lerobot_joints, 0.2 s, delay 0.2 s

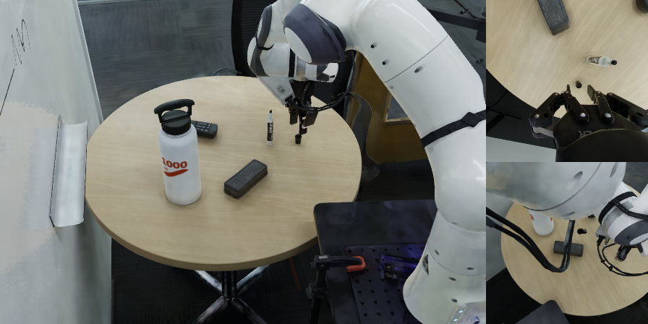R joints -40 50 -34 -104 42 141 58, 600 187 69, -1 0 -100, 92 39 -1, 46. Camera -588 398 1010, 74 -4 -67, -6 -100 -1
{"j1.pos": -40.1, "j2.pos": 50.4, "j3.pos": -34.0, "j4.pos": -103.8, "j5.pos": 42.0, "j6.pos": 141.5, "j7.pos": 57.5, "grip.pos": 53}

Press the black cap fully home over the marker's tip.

{"j1.pos": -43.5, "j2.pos": 55.1, "j3.pos": -31.2, "j4.pos": -99.8, "j5.pos": 43.1, "j6.pos": 142.9, "j7.pos": 56.6, "grip.pos": 53}
